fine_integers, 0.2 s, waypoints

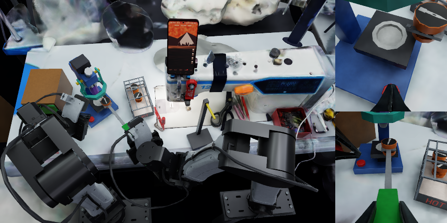R 224 153 97, 79 53 -31, 56 -83 1, 21. L 307 301 57, 65 -40 -64, -51 -86 0, 0. Camera -105 65 826, 47 -4 -88, -8 -100 0
22447,15267,9653,-21953,-6840,-15950,2150,30712,30068,5702,25624,-7067,11892,0

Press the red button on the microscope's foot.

22737,16390,10128,-21476,-6909,-16011,0,30712,30068,5703,25628,-7067,11893,0
